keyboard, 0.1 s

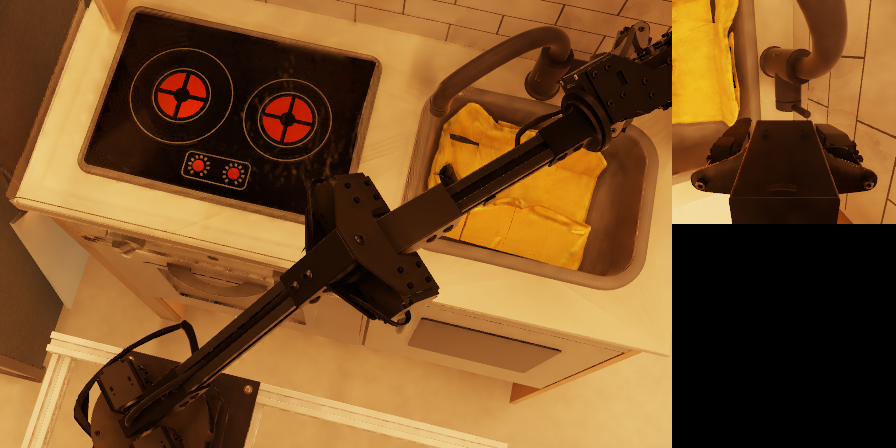R 259 708 353, 9 90 42, 23 -43 87, 55. Camera 796, 0 96 29, 100 0 0

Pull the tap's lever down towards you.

> f3
